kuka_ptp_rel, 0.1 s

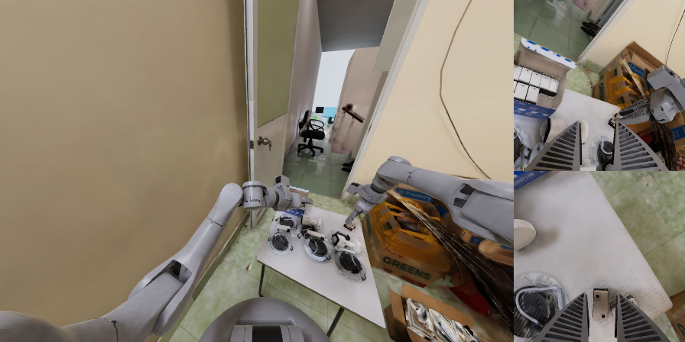R joints 17 -55 -75 -55 23 -50 58, 583 -471 63, 15 10 -98, 55 -83 0, 35. L joints 28 7 28 -105 -84 58 39, 546 -200 216, 45 -72 -52, -41 -69 60, 41. Base. Camera 39 26 686, 86 1 -50, 1 -100 -1

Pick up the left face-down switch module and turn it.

R: PTP_REL {A1 0.00, A2 0.20, A3 -0.01, A4 0.29, A5 0.00, A6 0.15, A7 0.00}
R: GRIP(36.6)
L: PTP_REL {A1 0.19, A2 0.00, A3 -0.01, A4 -0.02, A5 0.00, A6 0.00, A7 -0.21}
L: GRIP(41.9)
